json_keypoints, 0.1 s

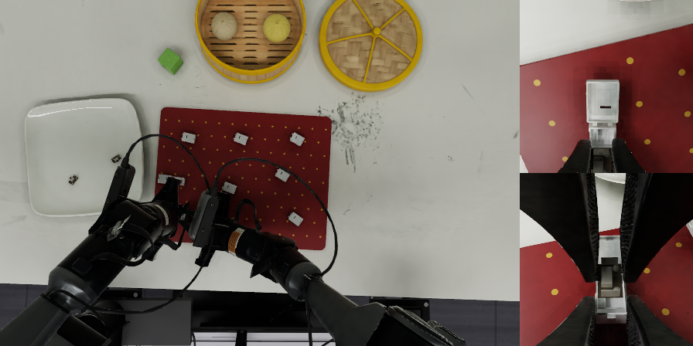R 205 148 16, 23 83 -51, 96 -27 0, 15. L 211 171 44, -1 0 -100, 96 -27 -1, 10. Camera 267 6 696, 5 0 -100, 3 -100 1
{"right": {"points": [177.3, 48.7, 77.5, 188.5, 152.5, 15.8, 222.0, 143.0, 15.8]}, "left": {"points": [212.2, 171.3, 164.3, 225.7, 167.3, 44.2, 197.2, 175.3, 44.4]}}

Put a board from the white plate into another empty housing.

{"right": {"points": [177.2, 48.5, 77.4, 192.4, 151.1, 15.6, 217.8, 144.0, 15.6]}, "left": {"points": [214.0, 170.0, 156.4, 221.8, 169.1, 36.3, 202.6, 174.6, 36.7]}}
